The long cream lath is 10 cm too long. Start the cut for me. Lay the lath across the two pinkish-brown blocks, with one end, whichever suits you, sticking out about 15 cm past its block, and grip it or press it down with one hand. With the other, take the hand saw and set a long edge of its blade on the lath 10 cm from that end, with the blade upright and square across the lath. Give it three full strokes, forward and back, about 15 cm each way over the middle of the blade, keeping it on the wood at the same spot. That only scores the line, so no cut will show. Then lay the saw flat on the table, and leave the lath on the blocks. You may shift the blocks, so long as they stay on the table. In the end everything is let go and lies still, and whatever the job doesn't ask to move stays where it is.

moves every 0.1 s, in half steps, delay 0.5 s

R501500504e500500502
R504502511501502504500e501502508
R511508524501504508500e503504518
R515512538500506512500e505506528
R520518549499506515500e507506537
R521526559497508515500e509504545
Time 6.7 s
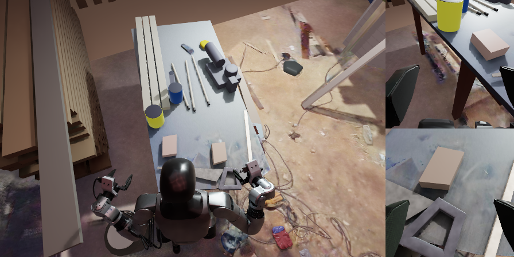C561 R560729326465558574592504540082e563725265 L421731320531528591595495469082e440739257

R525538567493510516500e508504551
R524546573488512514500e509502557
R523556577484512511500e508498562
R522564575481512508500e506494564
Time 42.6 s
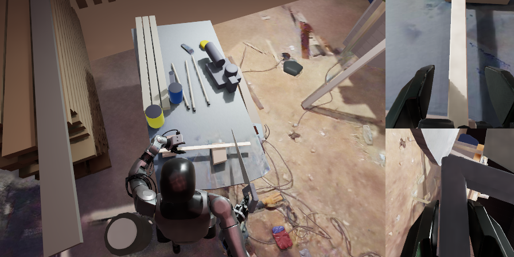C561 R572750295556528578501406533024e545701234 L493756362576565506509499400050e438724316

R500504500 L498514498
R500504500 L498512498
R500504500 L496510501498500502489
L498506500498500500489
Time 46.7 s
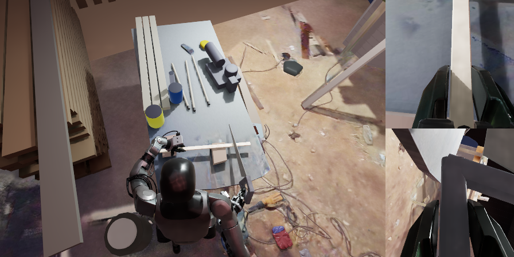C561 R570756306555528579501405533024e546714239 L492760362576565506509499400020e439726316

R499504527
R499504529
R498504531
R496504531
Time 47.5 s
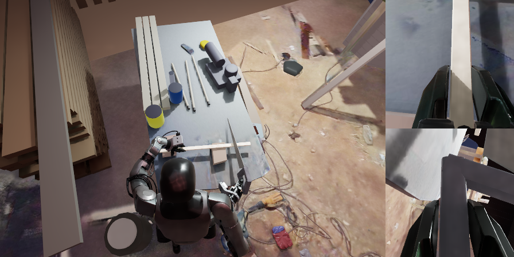C561 R569757318555528579501405533024e548724247 L492760362576565506509499400020e439726316

R499504516
R497504517
R497504519
R497504519
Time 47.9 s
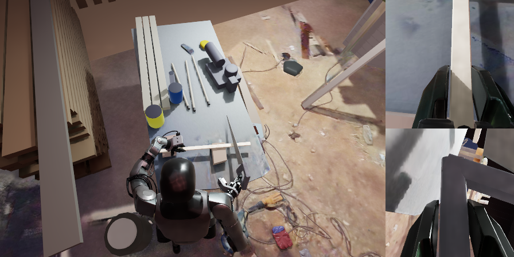C561 R568758323555528579501405533024e549728251 L493760362576565506509499400020e439726316

R497504517
R499504515
R498504513
R499504515
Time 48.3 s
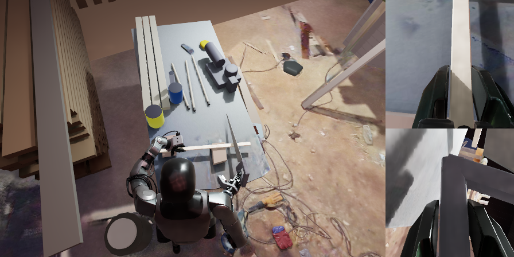C561 R568758327555527579501405533024e549730254 L493760362576565506509499400020e439726316

R498504513
R498504511
R498504511
R498504511
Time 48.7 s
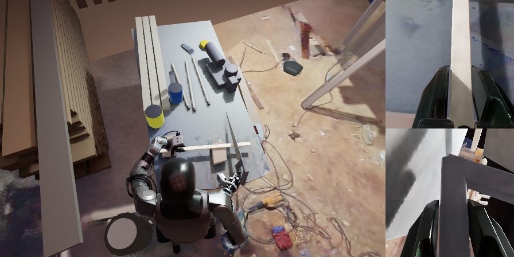C561 R568758329555527579500406533024e549732256 L493760362576565506509499400020e439726316

R498504511
R500504508
R498504511
R498504511
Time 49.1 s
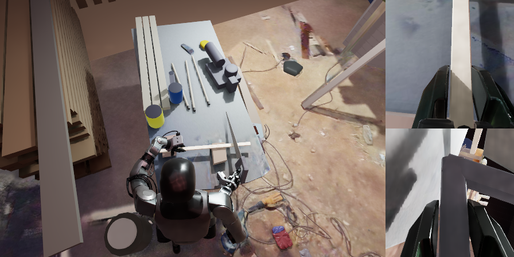C561 R568759331556527579500405533024e549733258 L493760362576565506509499400020e439726316

R498504511
R498504511
R498504511
R500504508
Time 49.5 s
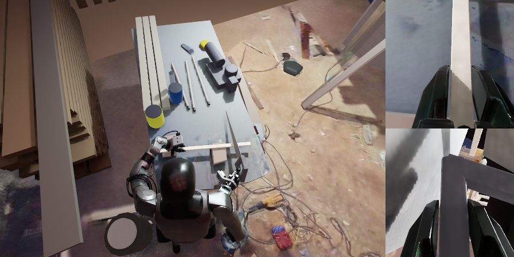C561 R568759332556527579500405533024e549734259 L493760362576565506509499400020e439726316

R499504504
R498504502
R498502502
R500502502
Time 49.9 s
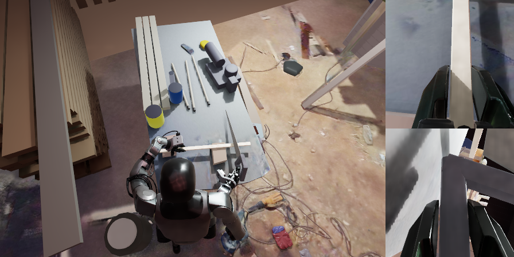C561 R568759334556527578500406533024e549734261 L493760362576565506509499400020e439726316

R500504502
hold
hold
hold
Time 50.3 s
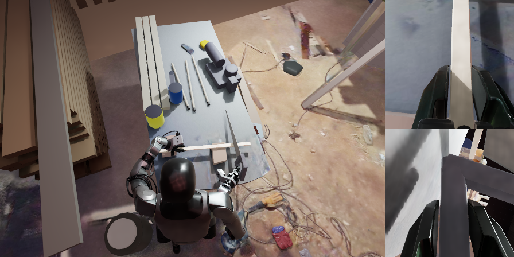C561 R567759334556527578500406533024e549734261 L493760362576565506509499400020e439726316

hold
R500500488
R502498477
R502496467
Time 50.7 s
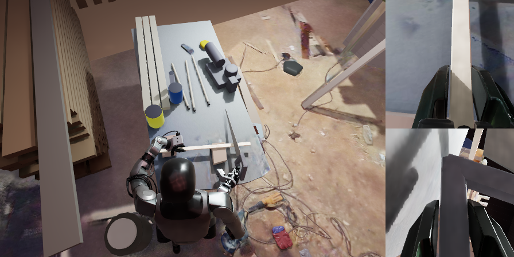C561 R567759335556528578500406533024e549735261 L493760362576565506509499400020e439726316

R503496465
R503496465
R503496465
R502496465
R502496465
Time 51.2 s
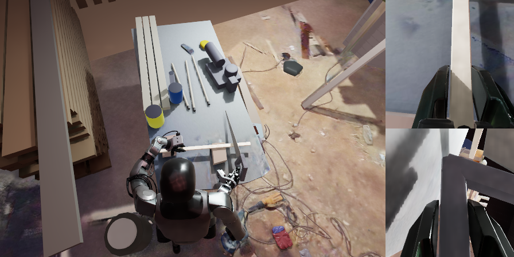C561 R568758333555528579500406533024e549734260 L493760362576565506509499400020e439726316

R503496465
R503496463
R503496463
R505496462
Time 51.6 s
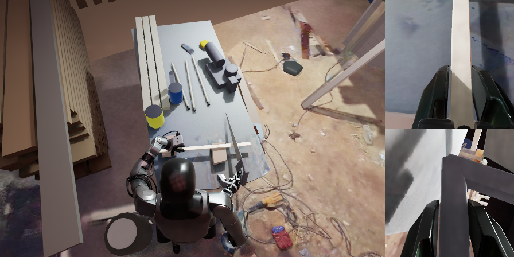C561 R568758327555528579500406533024e549730254 L493760362576565506509499400020e439726316

R505496462
R506496466
R506496466
R507496464
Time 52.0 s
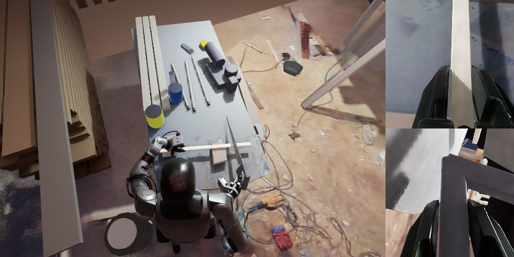C561 R568757322555528579500406533024e549727250 L493760362576565506509499400020e439726316

R507494462
R507494462
R507494462
R507494460
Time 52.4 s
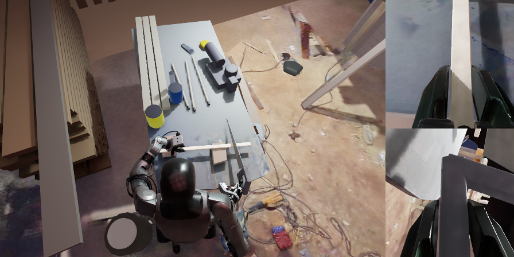C561 R569757316555528579500406533024e548722245 L493760362576565506509499400020e439726316

R505494464
R505494464
R507494462
R507494460
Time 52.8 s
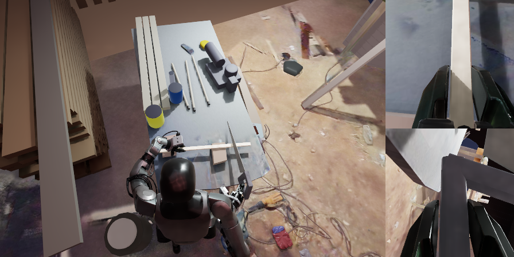C561 R569756310555528579501406533024e547718242 L493760362576565506509499400020e439726316

R507494460
R507494464
R507494464
R507494464
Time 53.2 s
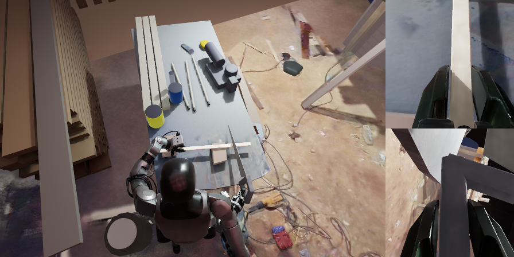C561 R570756305555528579501406533024e546713239 L493760362576565506509499400020e439726316

R505496483
R503498506
R502500520
R501500526
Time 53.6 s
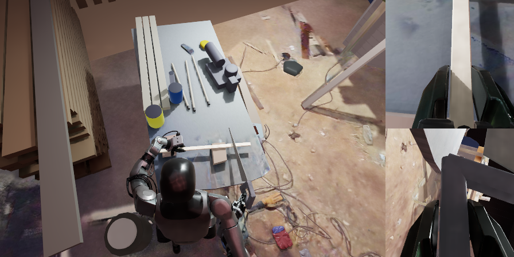C561 R570755299555529579502406533024e545708236 L493760362576565506509499400020e439726316

R499500527
R499500527
R498498523
R498498523
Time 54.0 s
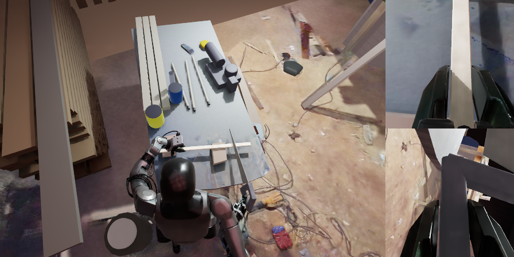C561 R571756298555528579502405533024e545707236 L493760362576565506509499400020e439726316

R499500525
R499500527
R499500525
R499500525
